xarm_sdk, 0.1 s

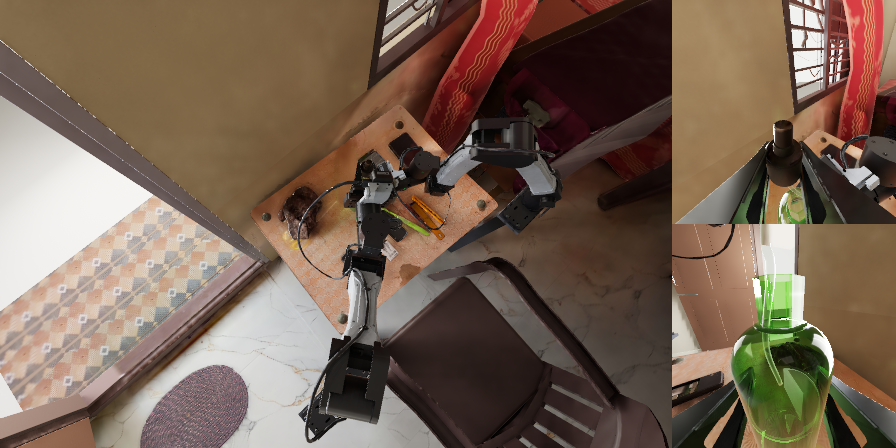R 356 -9 96, 39 92 3, 92 -39 -1, 65. L 355 -10 259, 76 -65 0, -64 -75 -14, 30. Camera 161 262 958, 19 -18 -96, -67 -74 0
right.set_servo_cartesian([356.3, -9.4, 96.1, -11.8, -88.2, -101.3])
right.set_gripper_position(561)
left.set_servo_cartesian([355.5, -9.9, 259.3, -91.4, -82.0, -129.0])
left.set_gripper_position(263)

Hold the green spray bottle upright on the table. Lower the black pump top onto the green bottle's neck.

right.set_servo_cartesian([356.0, -9.4, 96.3, -11.1, -88.1, -102.0])
right.set_gripper_position(210)
left.set_servo_cartesian([360.2, -7.5, 240.0, -76.7, -82.9, -143.5])
left.set_gripper_position(0)
